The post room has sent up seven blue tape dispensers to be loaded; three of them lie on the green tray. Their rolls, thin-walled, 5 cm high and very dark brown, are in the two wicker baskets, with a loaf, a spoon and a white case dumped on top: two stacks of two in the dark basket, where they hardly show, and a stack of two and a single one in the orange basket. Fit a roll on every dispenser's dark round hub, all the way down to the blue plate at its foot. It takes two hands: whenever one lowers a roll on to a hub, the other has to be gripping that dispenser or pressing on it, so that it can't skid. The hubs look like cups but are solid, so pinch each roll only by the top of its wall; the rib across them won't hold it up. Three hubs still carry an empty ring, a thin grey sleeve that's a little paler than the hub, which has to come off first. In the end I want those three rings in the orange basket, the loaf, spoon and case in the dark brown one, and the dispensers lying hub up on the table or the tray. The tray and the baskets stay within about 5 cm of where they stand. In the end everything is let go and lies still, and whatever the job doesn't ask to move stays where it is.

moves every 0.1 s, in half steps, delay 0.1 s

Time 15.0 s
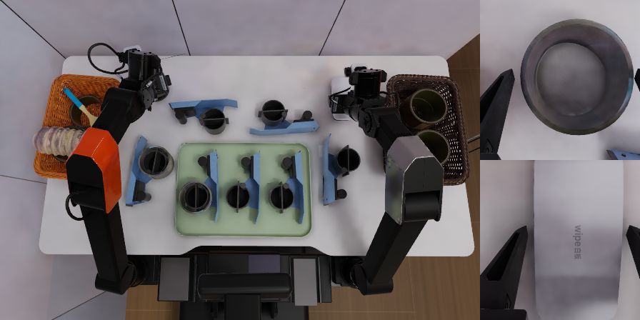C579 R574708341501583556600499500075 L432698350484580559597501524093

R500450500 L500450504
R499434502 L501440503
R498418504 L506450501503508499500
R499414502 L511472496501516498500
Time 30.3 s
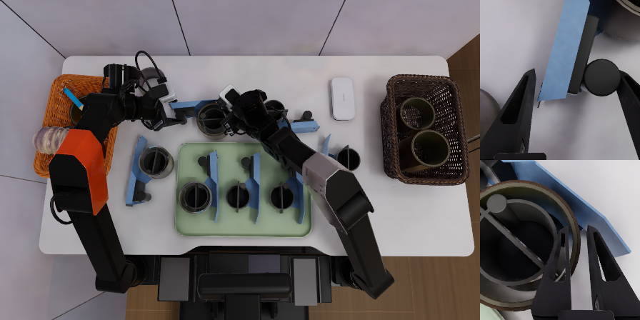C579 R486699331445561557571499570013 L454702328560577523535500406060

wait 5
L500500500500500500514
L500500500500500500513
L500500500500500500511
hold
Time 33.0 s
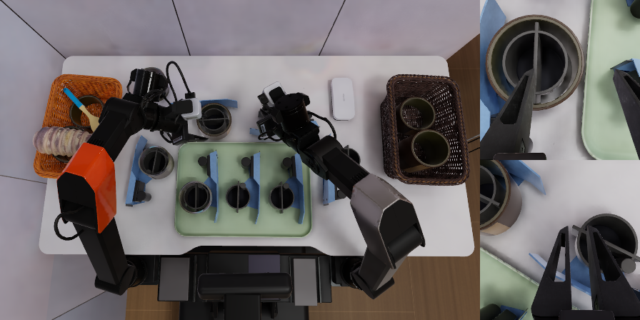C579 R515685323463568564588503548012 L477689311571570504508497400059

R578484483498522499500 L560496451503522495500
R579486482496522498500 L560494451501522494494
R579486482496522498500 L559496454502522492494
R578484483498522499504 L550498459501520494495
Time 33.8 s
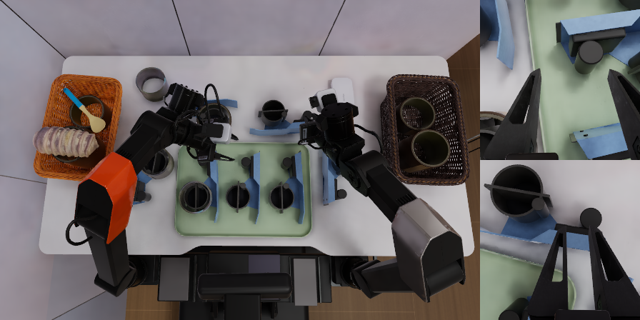C579 R543681317482572567598504522015 L496688296575565487484499401051

R578488483496522498500 L522502481499508497500
R578486483496522498500 L518504484501508498500
R579488482496522498500 L517502486501506498500
R579488482496522498500 L517502488501506498500
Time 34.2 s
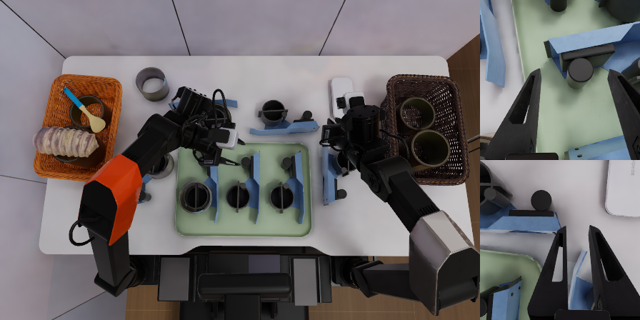C579 R558680314492574567600504508015 L499688293576563484479500402051

R579488482496524498500 L514504489
R576488483498524499500 L514504489498506499500
R577488481496522498500 L514504489498506499500
R577488481496522498500 L514504489498504499495
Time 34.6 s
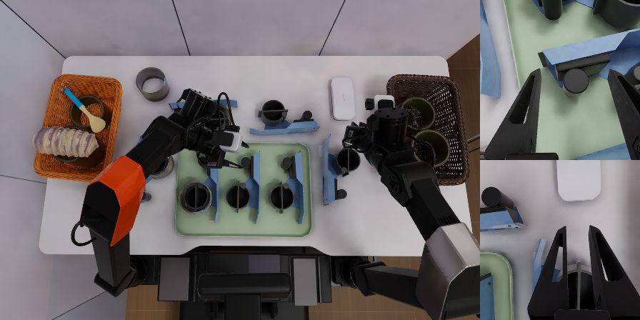C579 R573679310502576565600503493015 L502688291576562482477500403051

R579488482496522498500 L511504490500504500495
R576488483496522498505 L508502493
R576486483496522498505 L503502497
R568486485498518499500
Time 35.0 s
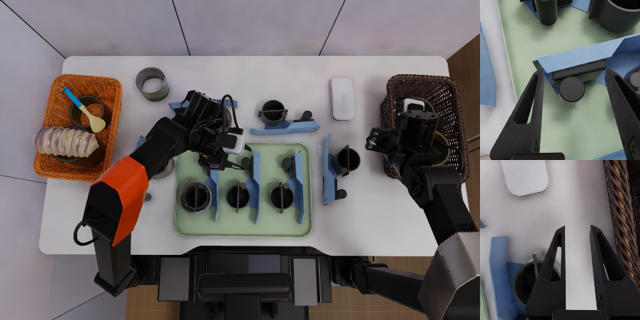C579 R587678306512579560598502478018 L503689289576562480475500403047

R563488487498516499500
R553490489499514497500
R546490491499514497500
R537492491498510499500
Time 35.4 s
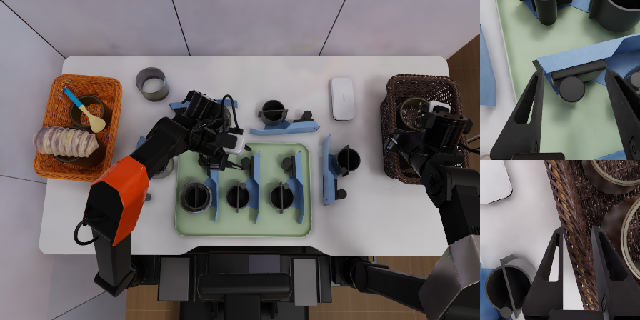C579 R598677304518580557595501469020 L503689289576562480475499403047

R532494493498508499500
R527494495499508497500
R523494498499506497500
R521496497499506497500
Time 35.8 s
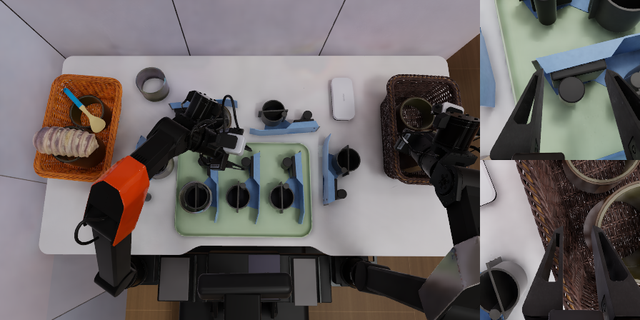C579 R603676302521580556593501464020 L503689289576562480475499403047

R521496497498506499500
R517498497
R519496498499506497500
R517498497
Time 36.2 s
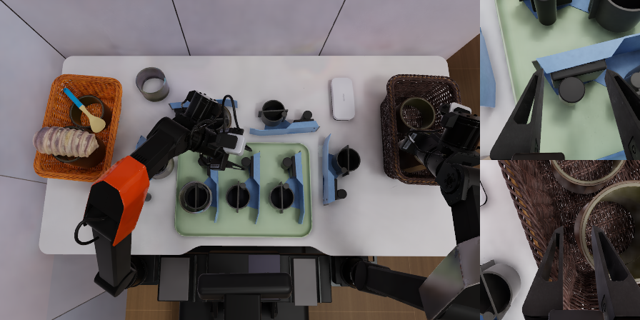C579 R607675302523581554592500461020 L503689289576562480475500403047

R516498499
R512498499
R506498501
R504498502
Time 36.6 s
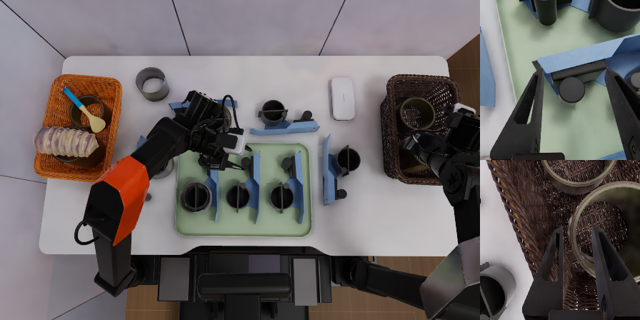C579 R608675301524581554591500460020 L503689289576562480475500403047

R504498500
R504498500
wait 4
R500510500 L498510499
R497520501 L497522501
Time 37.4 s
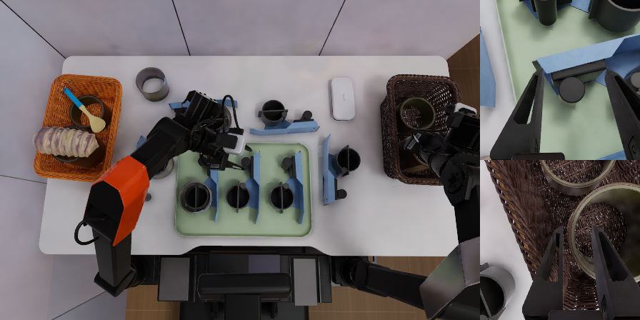C579 R609675301524581554591499460020 L503689289576562480475500403047

R496526500 L496528500
R496526500 L495530502
R496522500 L497526503
R496520500 L497524503
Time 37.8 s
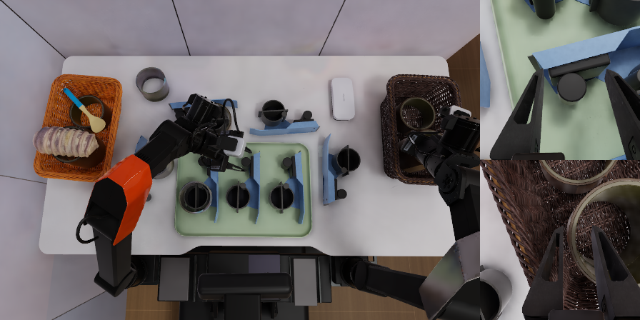C579 R609679301525581554591499459020 L503693289575562480474500403047

R497518501 L497520501
R497516501 L497518501
R497516501 L499518502
R498516499 L499518502
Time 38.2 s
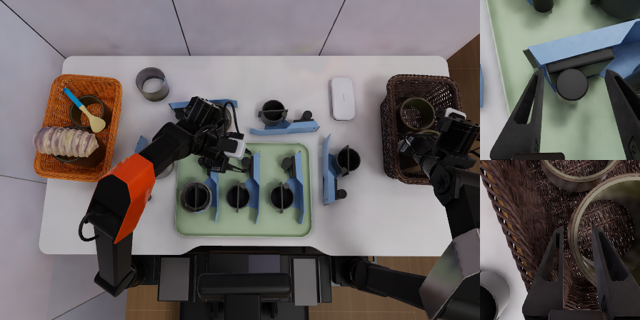C579 R609682301524581554591499460020 L503697289575562480474500403047

R498514499 L497516501
R497512501 L497514501
R497508501 L497508503
R497504501 L498504504
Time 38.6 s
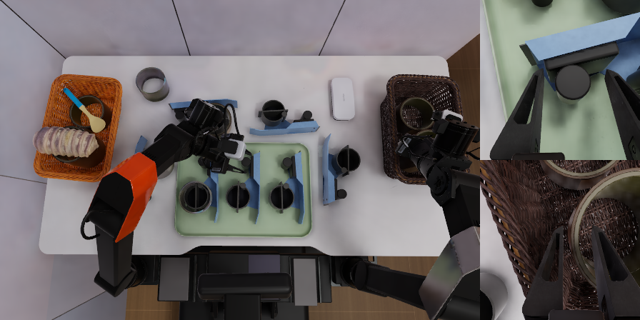C579 R609685301524581554591499460020 L503699289575562479474500404047

L498502504
L497502503
hold
hold
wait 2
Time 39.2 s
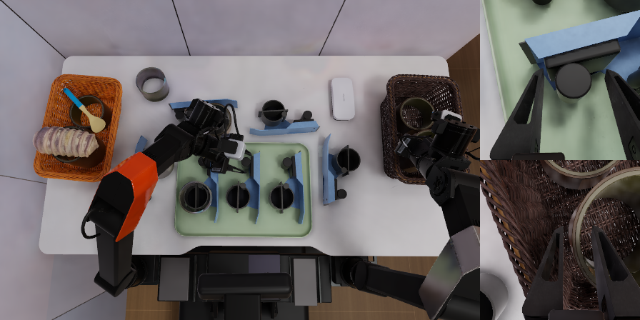C579 R609685301524581554591499459020 L503700289575562479474500403047

hold
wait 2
R500500500500502500480 L500498500501500498460
R500500500500502500480 L500500500501500498460
R500500500500500500491 L500500500500500500468
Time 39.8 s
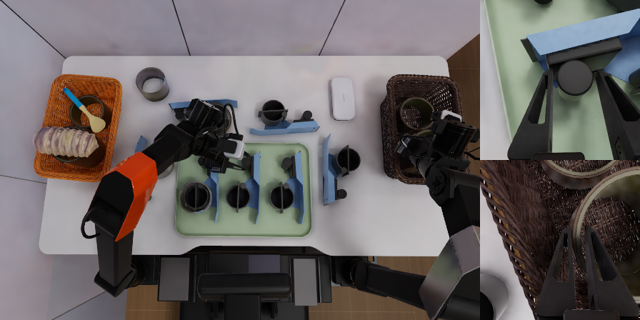C579 R609685301525581554591499459007 L503700289576562480474500403029

R500500500500500500496 L501500498499500502475
L501500498500500500475
L499500497498500499475
R500482500
R500466500
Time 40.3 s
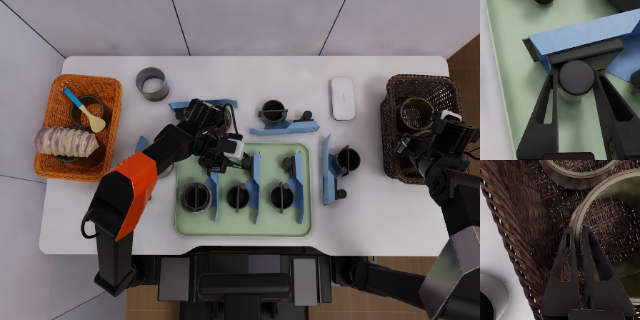C579 R608685301525581553591499459005 L503700289576562480474500403026

R497440501
R497422501
R497414503
R498442504
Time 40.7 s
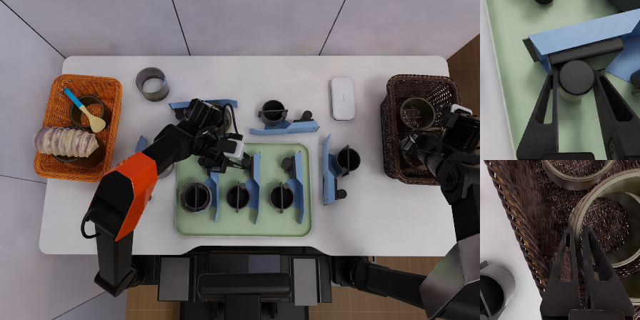C579 R608675301525582552591499459005 L503700289576562480474500403026

R478456496502492501496
R455460483500484500496
R460464486502486501496
R453476483504482500496
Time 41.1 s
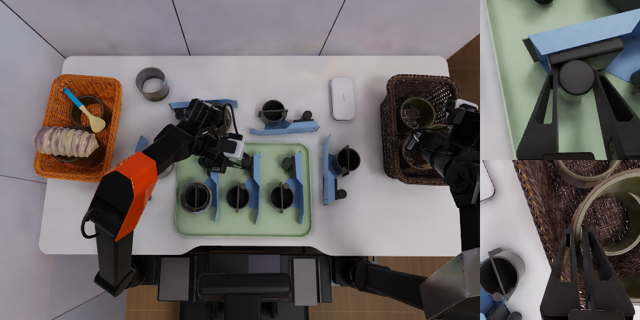C579 R603667300521582553593499464005 L503700289576562480474500403026

R442494478503478499496
R428504471500474500496
R429504472502476501496
R429504473503476499496
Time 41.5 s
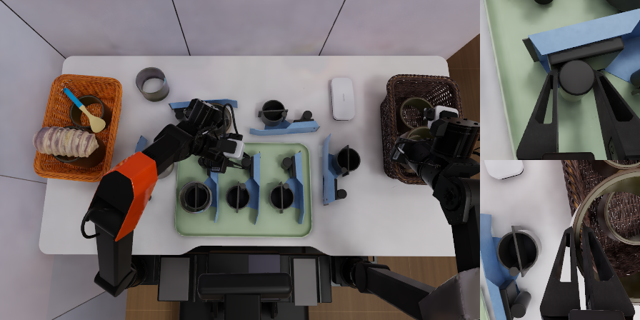C579 R592667296513582556598499478005 L503700289576562480474500403026

R429506472503476499496
R429506472502474501496
R431506472502476501496
R430506474504476500496
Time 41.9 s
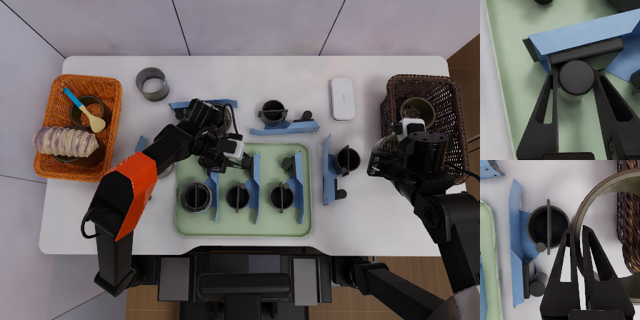C579 R578669291503582557600499495005 L503700289576562480474500403026

R429506472503476499496
R429506472502476501496
R429506472502474501496
R431508472502476501496
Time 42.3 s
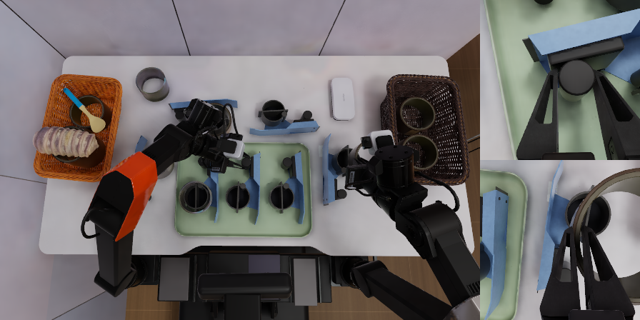C579 R564671286494582558599499512005 L503700289576562480474500403026

R430508474502476501496
R430510474502476501496
R430510474502476501496
R430510474500476500496
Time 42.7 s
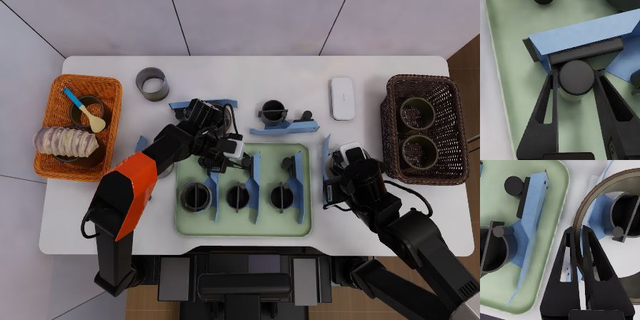C579 R550673280484581556596500528005 L503700289576562480474500403026

R430510474500476500496
R430512476500476500496
R430512476500476500496
R430514476500476500496
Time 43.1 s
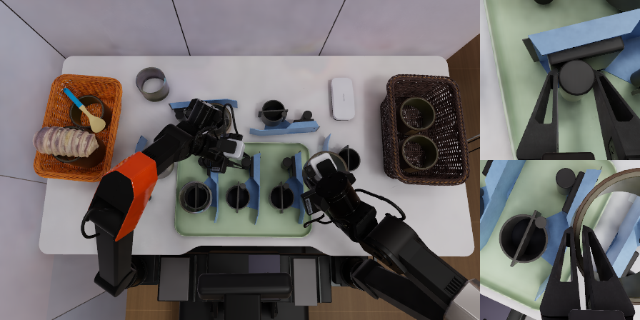C579 R536674275474581553590500544005 L503700289576562480474500403026

R428514475500476500496
R430512476500476500496
R430512476500476500496
R428512475500476500496
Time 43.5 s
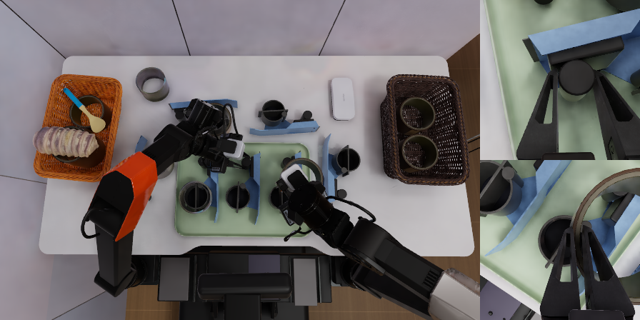C579 R523677270466581548582500558005 L503700289576562480474500403026

R426510474500476500496
R426512474500474500496
R425512476500474500496
R433512478500478500496
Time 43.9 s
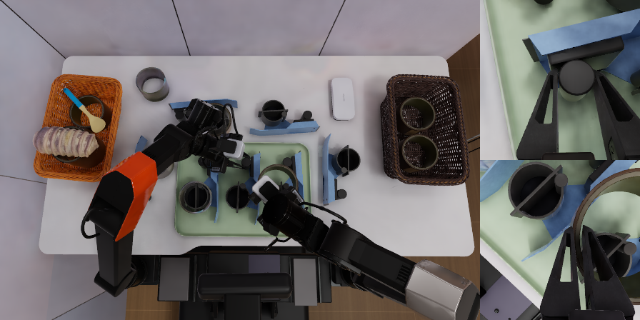C579 R510680265459581542571500571005 L503700289576562480474500403026

R439510480502480501496
R450508484502484501496
R456504486500486500496
R466504488500488500496
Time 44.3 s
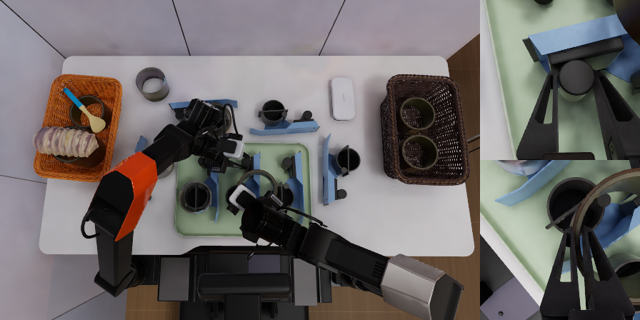C579 R499682261454581536561499579005 L503700289576562480474500403026

R469502490500490500496
R476502491500492500496
R478500494499492502496
R483502494500494500496
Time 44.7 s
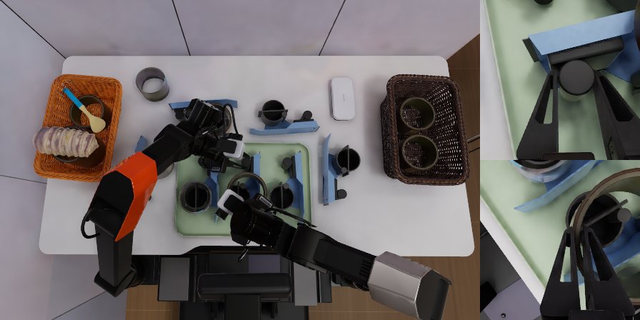C579 R494682259452581533556499583005 L503700289576562480474500403026

R482500496502496501496
R483500494502494501496
R482498496
R484498497501496503496
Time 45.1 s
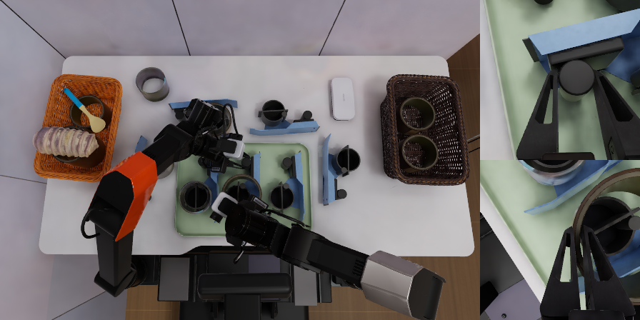C579 R491683258451581531553499585005 L503700289576562480474500403026

R486498496
R492498498
R496498498
R497496501
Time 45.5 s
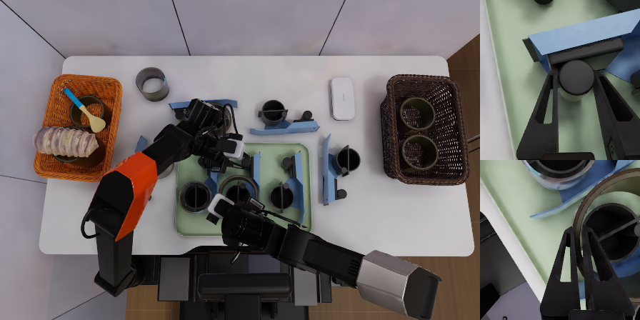C579 R489683258451581531552499585005 L503700289576562480474500403026

R497496501
R497496501
R497496501
R497496501
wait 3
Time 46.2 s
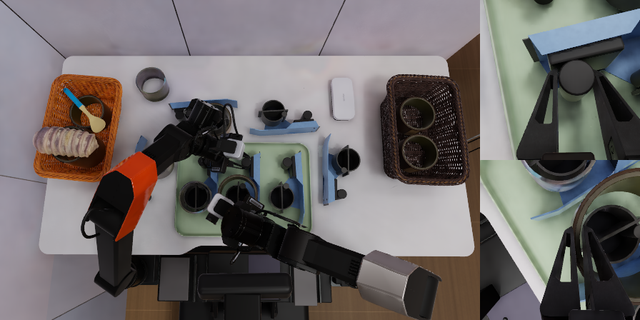C579 R489683258450581531552499585005 L503700289576562480474500403026

hold
R499514497
R498528495
R501542494
R503546495
R503542497
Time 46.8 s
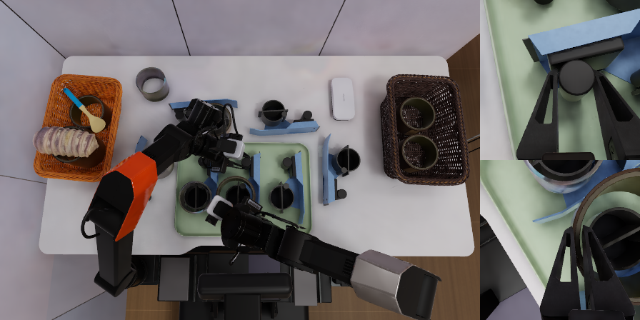C579 R488686257448580532552500586005 L503700289576562480474500403026

R505544498
R508548497497498492496
R509554495494498489496
R509558495494500489496
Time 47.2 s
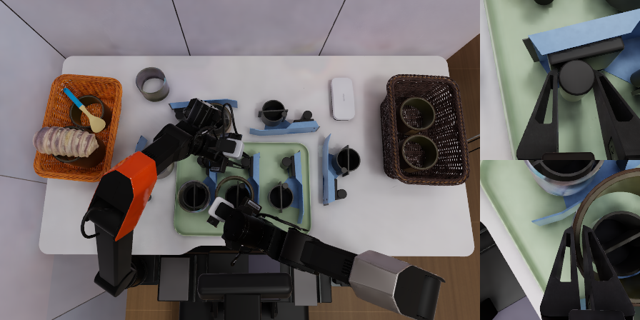C579 R487687258445576534552500586005 L503700290576561480474500403026

R510562493492500488496
R511566494492500485496
R512570492492498485496 L503500497
R514574493492498483496 L503500497
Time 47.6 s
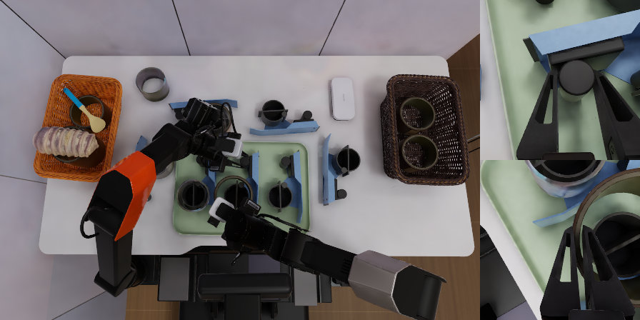C579 R486689258444576533551500586005 L502700290576562480475500403026

R511556496495500487495 L503500497
R503512503498502499514
R501502503500502500508
R504502502500502500505
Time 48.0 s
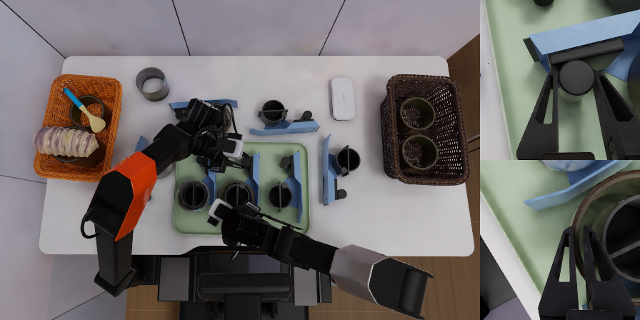C579 R488699256449581530550499586010 L503700290576562480475500403026

R504502502
hold
R504502502
R504502502
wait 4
L500500500500500500515
L500500500500500500515
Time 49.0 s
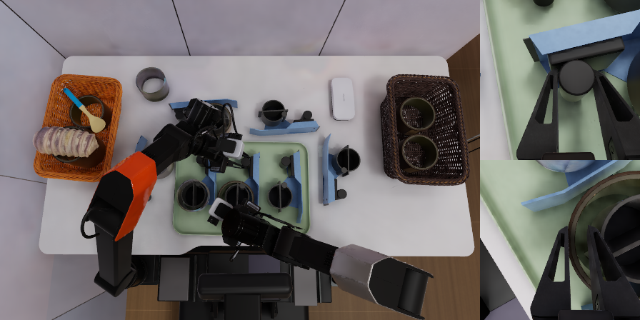C579 R488699257449581531551499586013 L503700290576562480474500403026

L500500500500500500513
hold
hold
hold
